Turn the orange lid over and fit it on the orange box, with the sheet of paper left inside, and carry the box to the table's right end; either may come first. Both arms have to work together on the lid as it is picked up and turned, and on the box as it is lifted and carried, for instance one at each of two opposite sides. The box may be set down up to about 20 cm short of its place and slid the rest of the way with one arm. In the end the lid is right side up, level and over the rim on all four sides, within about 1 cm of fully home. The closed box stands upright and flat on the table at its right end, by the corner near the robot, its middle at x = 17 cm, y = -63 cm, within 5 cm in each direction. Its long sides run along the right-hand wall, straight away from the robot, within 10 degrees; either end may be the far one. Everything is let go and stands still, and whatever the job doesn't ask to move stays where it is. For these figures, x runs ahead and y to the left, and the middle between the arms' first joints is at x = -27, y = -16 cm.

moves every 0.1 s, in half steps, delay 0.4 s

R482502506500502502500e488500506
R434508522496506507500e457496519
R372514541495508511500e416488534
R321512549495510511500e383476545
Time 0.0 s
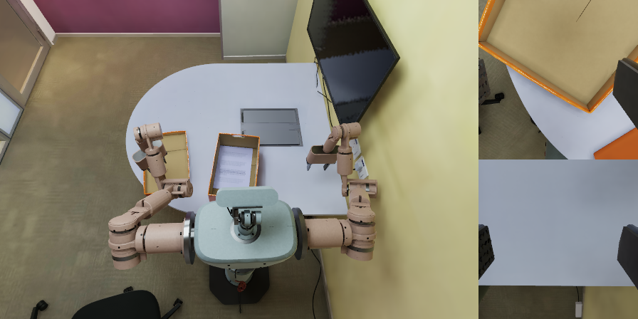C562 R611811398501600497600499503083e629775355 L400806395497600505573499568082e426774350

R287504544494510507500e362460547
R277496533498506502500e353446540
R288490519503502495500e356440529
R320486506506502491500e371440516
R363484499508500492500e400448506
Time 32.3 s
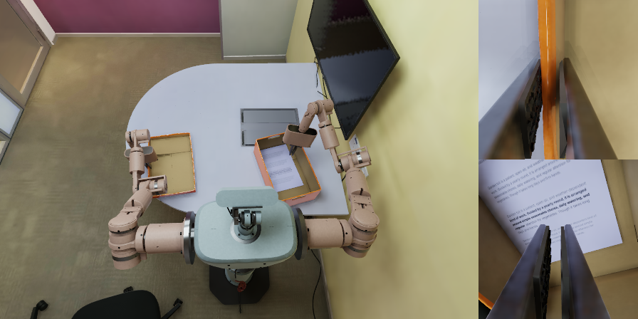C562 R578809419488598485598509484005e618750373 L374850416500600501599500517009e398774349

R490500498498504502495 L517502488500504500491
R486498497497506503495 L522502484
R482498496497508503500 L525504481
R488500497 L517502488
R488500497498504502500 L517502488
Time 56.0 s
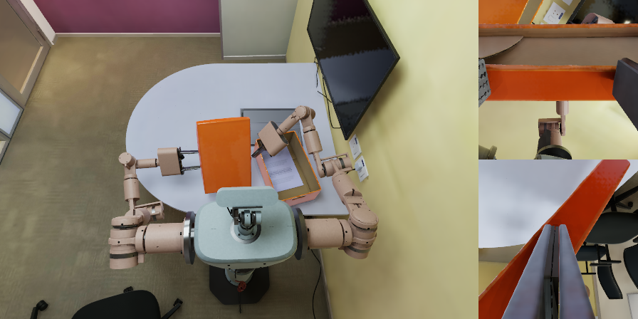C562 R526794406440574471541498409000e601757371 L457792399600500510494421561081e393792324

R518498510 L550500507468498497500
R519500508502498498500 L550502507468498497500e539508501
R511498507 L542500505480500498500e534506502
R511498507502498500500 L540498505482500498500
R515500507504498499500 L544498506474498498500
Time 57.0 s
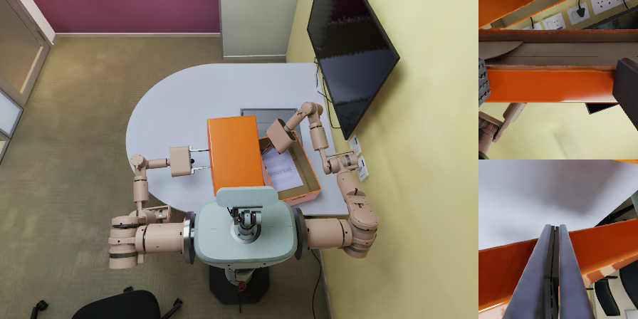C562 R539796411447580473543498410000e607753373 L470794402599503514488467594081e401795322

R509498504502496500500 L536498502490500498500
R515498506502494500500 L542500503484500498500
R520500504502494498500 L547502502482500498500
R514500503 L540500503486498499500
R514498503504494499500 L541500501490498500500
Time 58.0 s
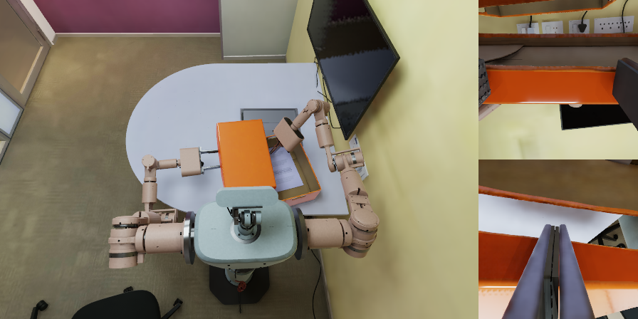C562 R552798414454585473549499413000e612749374 L483797403599507516485496599081e408797320

R518500500502492498500 L545502500498500500500e503502497
R514498501502494500500 L539502499496500501500
R514500501502492500500 L541500499
R516500500504490499500 L542500497
R518500500504490499500 L544500498500498500500
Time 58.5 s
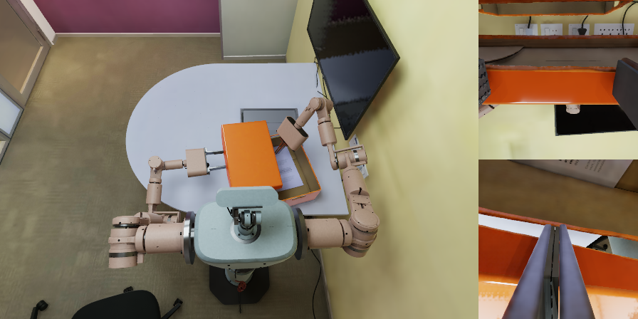C562 R559799414460587472554498416000e614746375 L490798403598508517483500599081e411798319

R515500499502492500500 L541500499e503502497
R515500499502492500500 L539500499e496502499
R516500500502490498500 L542502497500500502500
R518502500502490498500 L544502498
R515500499502492500500 L539500499500500500500
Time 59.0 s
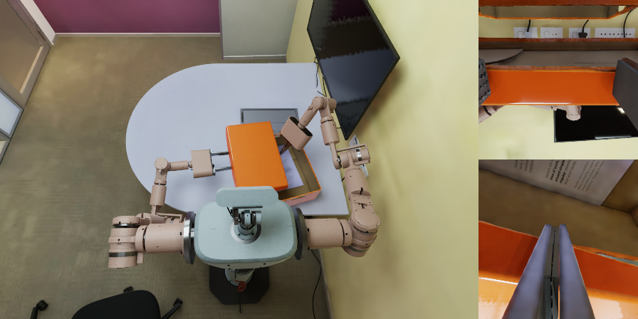C562 R565800415464589471560498420000e616745375 L496799402598509518482500598081e414799318

R515500499502492500500 L539500499498498502500e502500500
R516502500504490499500 L541502499e498500500
R516502500504488499500 L542504497
R515500499502490500500 L539500499
R515500499502490500500 L539500501500498500500
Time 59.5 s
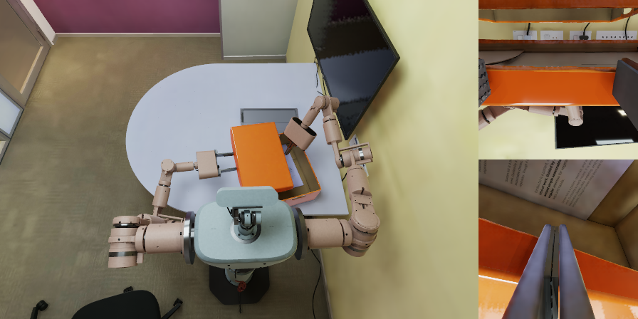C562 R572801415470591471566498425000e618743375 L504801401598511519481500598081e415799316

R515502499504488501500 L541500499e501500504
R516502500504490499500 L541500499498500502500e496498507
R512500501502490498500 L537502500
R514502501502488500500 L539500501500498500500
R516502502504488501500 L539500499
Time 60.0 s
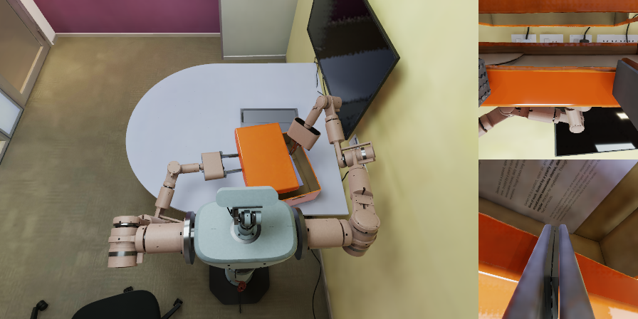C562 R579803415475593471573498432000e621742375 L510803400597513520480500598081e416800316

R516502502504488499500 L541500499498498502500e500498508
R512502501504490499500 L537498500e491496512
R510500500504488501500 L537502500
R515502499504486501500 L541502499500500502500
R516502500504488499500 L541500499
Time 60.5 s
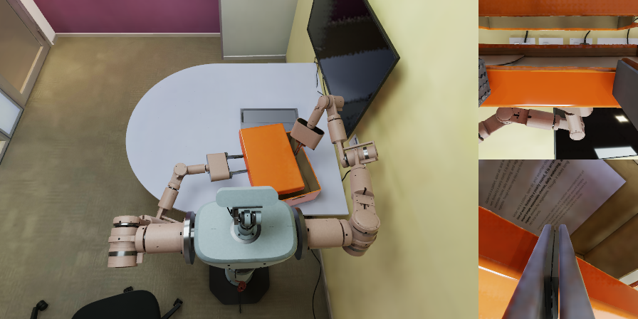C562 R585804416481594472579498439000e623741375 L517804400597515521478501598081e416800316

R514502501504488501500 L537498500500498500500e502496511
R514504501504488501500 L537500500e497496512
R514504501504488499500 L539502499500498502500
R514504501504486499500 L541500499
R512502501504488501500 L537498500
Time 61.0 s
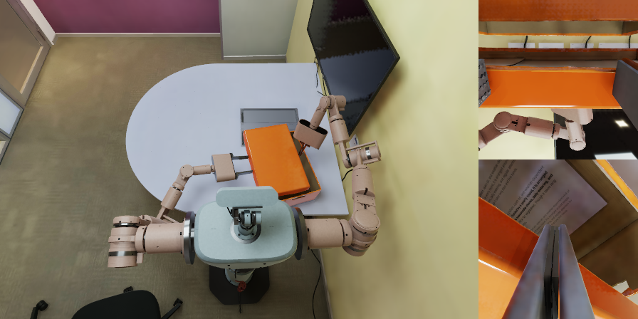C562 R592805417487596475586498449000e626741374 L524806400596517522477500597081e417799317

R510502500504490501500 L534498502498498500500e500494516
R510504500504488501500 L533498499e496494518
R509504498503488503500 L533500499
R507502497502492502500 L531498501500500502500
R504502499502492500500 L528498502
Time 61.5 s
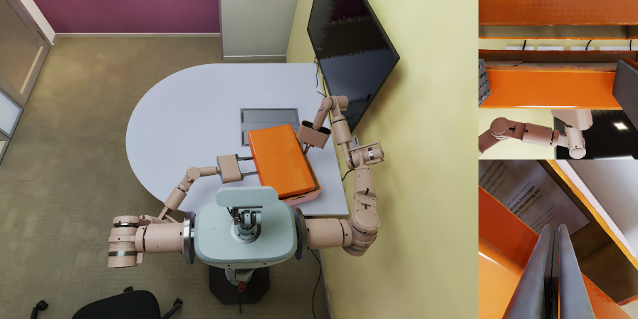C562 R597806418492597477591498458000e629742374 L530807399595519524476501597081e418799318

R498500500502494502500 L522494501e496494516
R498500500502494502500 L522494501e492494517
R498502498502494502500 L520498501500498500500
R498502498502494502500 L522496501
R498502498502494502500 L520496501e501494515
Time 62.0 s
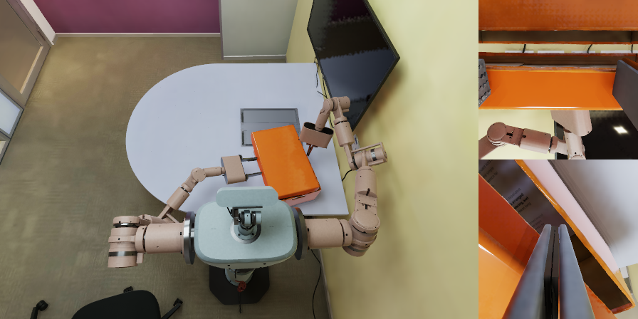C562 R602807418495598479594497466000e632742372 L535809399595520524475500597081e418798320

R496500499502494502500 L520494502e494492517
R496500499501494504500 L518496502
R497500497501496504500 L518494502
R495500497502496502500 L516494502498498500500
R492500498 L514494501
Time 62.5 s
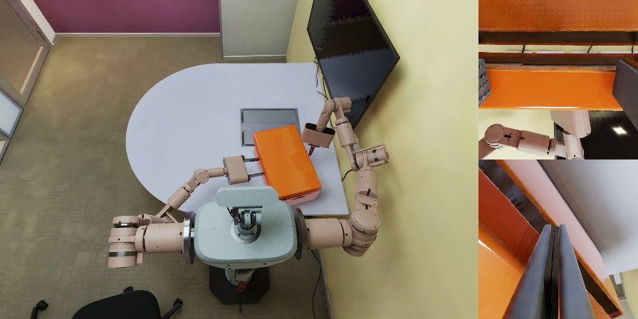C562 R605808418497598481595497470000e634743372 L538810399595521525475500597081e417798322

R493500496499496504500 L514494501e492492519
R493500496 L516494502e489490522
R492500498499496504500 L514494503
R492500498 L514494503
R493500496502498502500 L514494503
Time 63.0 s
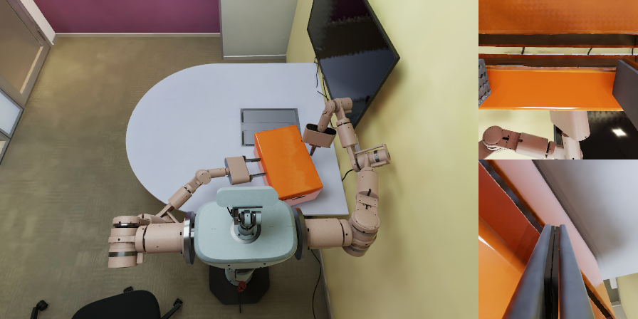C562 R606808419498598483596497473000e635743371 L540810399594522525474500597081e417797323

R491500496 L512494503
R493500496499496504500 L512494501e499494514
R490500498499496504500 L512494501e496492516
R490500498502496502500 L512494503500500500500
R492498498 L514492503
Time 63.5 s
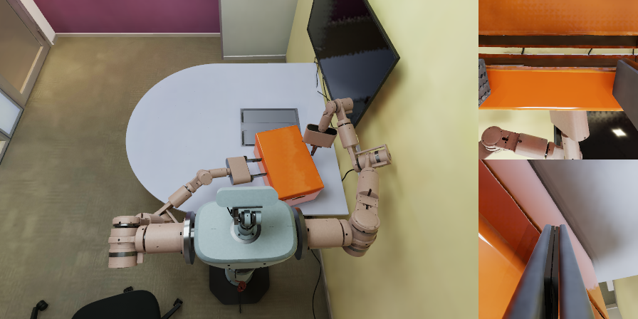C562 R607809419499599484597497474000e636743371 L541811399594522525474500597081e416796325

R493500496 L514492503
R491500496 L512492503
R488500497 L510492500
R486498497 L508492502
R486498497 L506492501
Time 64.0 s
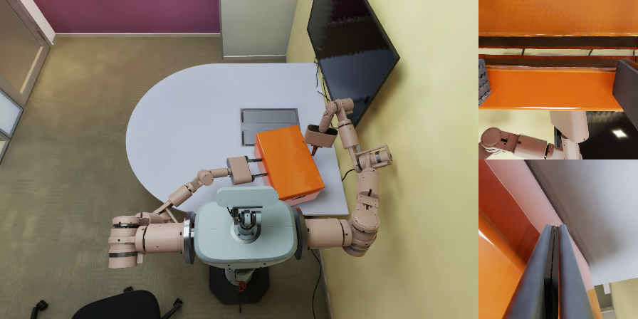C562 R609809419499599484597497477000e637743370 L542811399594522525474500597081e415796326

R486498497 L508492502
R486498497 L506492501
R486498497 L506492501
R486498497 L506492501
R486498497 L506492499
R486500497 L506492499
R486500497 L506492501
R487498495 L506492501
R487498495 L506492501
R486498497 L506492501
R484498496 L506492501
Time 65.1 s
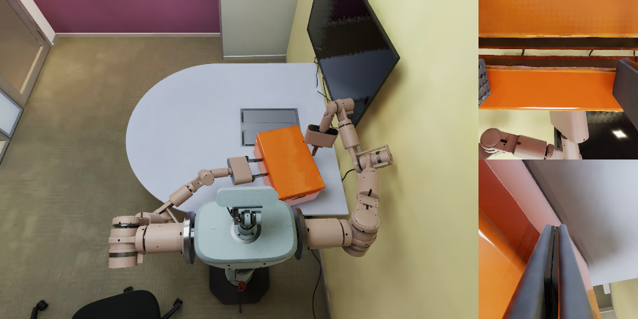C562 R609809419499599485597497477000e637743370 L542811399594523525474500597081e416796326

R484502498499496504500 L504494501500498498500
R481504502499494504500 L502496500500496498500
R482508500 L504500499499496496500
R482510496 L504504501
R484512496 L504506501499500494500e492496508
R484514496 L504506501502500492500e491496510
R483508494 L504502501
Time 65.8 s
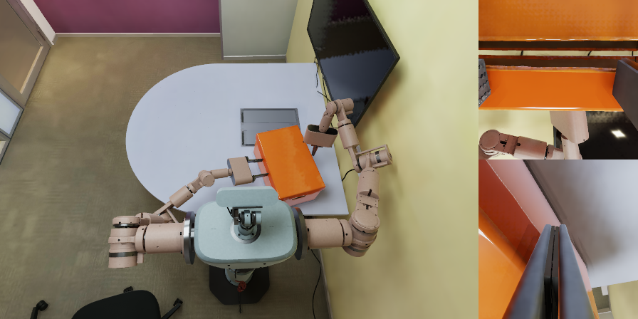C562 R609810420500599485598497479000e637743370 L542812399594522527473499596081e416796326

R483508494 L504502501
R483510494 L504504501499500496500
R485510494 L504504501
R484510496 L504502501499500494500
R484510496 L506502501499500494500
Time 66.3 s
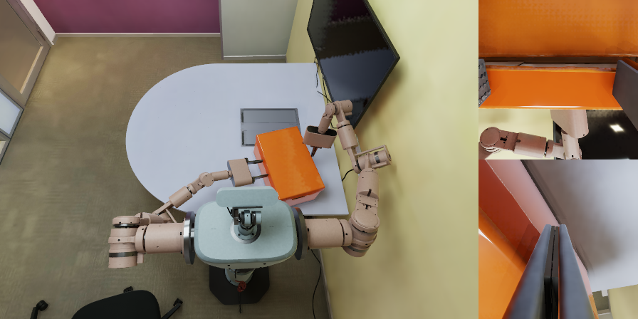C562 R609813420500599485598497479000e636744370 L542815399594519527473499596081e415796326

R485508494 L506502501
R485508494 L506500499499498496500
R482504496 L504496501
R483504494 L506496501e498496510
R483504494 L506498501501500496500e498496510
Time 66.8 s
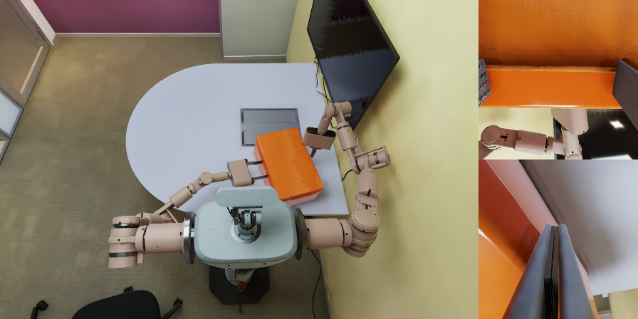C562 R609815420500599485598497479000e636746370 L542818399595516527473500596081e416796325

R483506494 L506500501
R483504494 L504498501
R482504496 L506496501
R482504496 L506498501499500496500
R485504494 L506498501
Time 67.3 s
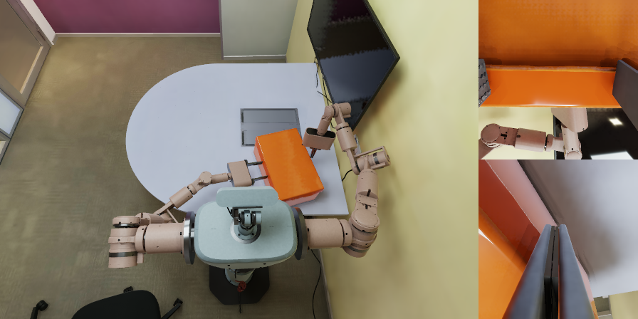C562 R609817420500599485598497479000e636746369 L542819399595514527473499596081e416796325

R485502494 L506494501
R484502496 L506494501e498496508
R484504496 L508496502e500496508
R485504494 L506498501501500496500
R485504494 L506498501
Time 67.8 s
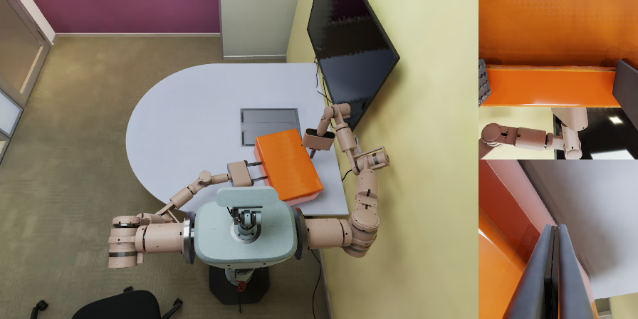C562 R609818420500599485598497479000e636747369 L542820399595513527473500596081e417797324

R485504494 L508496502e503498505
R484504496 L508496502e501496506
R484504496 L508496502
R485504494 L508494502
R483502494 L508494502
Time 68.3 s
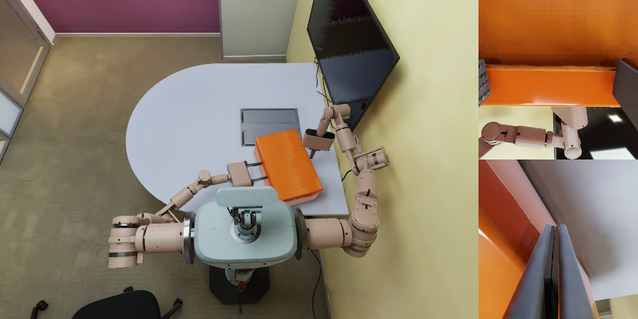C562 R609819420500599485598497479000e636747369 L542821399596511527473500596081e417797324

R483502494 L508494502
R483502494 L508494502
R483502494 L508494502
R483502494 L508496502
R483502494 L508494502
R483504494 L508494502
R482502496 L508494502
R483502494 L508494502
R485502494 L508494502
R483502494 L508494502
R485502494 L508494502
R492502498 L500494500
R500502500 L491494496
R502500500 L483494494
R504498501 L481498494
R506488501 L477500495
R504478501 L473496492
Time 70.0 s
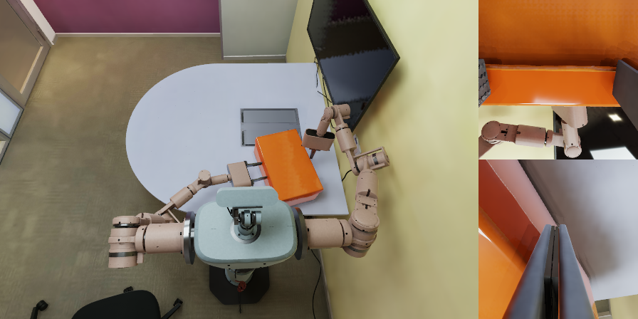C562 R608819420498599484598499480000e636747369 L541820398596511527473500596081e415797324

R502482502 L479498493
R500482502 L479498495
R498476500 L475494494
R498478502 L477494493
R494480501 L479494493
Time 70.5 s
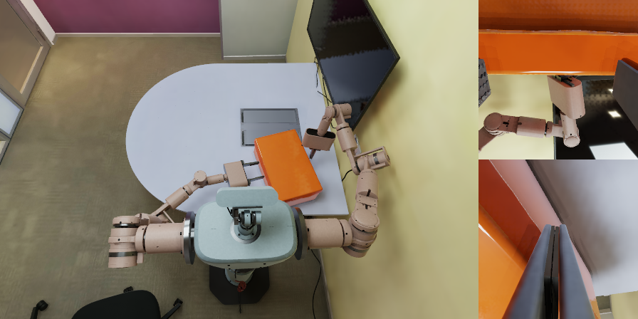C562 R608816419497599483598500480000e636746370 L536817397596510527473500596081e410797323

R490480500 L479492493
R489480502 L480492496
R493486503 L484494496
R490484500 L483492494
R484478498 L479488493
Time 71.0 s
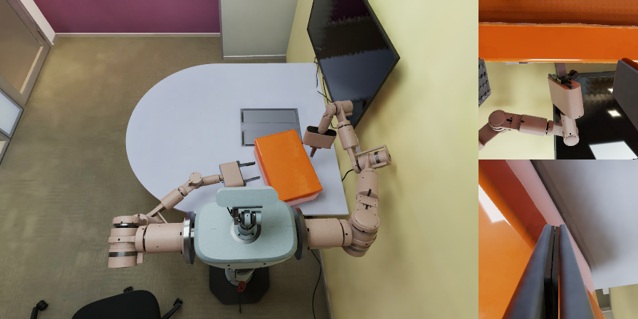C562 R607811419497599483598499480000e636744370 L531815396596510527473500596081e404797322

R482478500 L477488493
R481478502 L477488493
R482478500 L479484495
R480478499 L479484495
R485486501 L484490496
